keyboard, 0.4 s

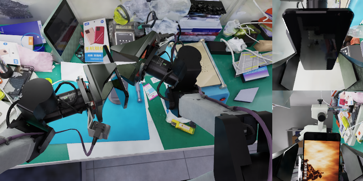R 15 492 368, -89 1 46, 1 100 1, 86. L 6 497 309, 91 -1 41, 2 100 -1, 78. Camera 725, 12 87 48, 99 -14 0

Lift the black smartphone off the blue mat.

R> a5 f1 s2 L> x41
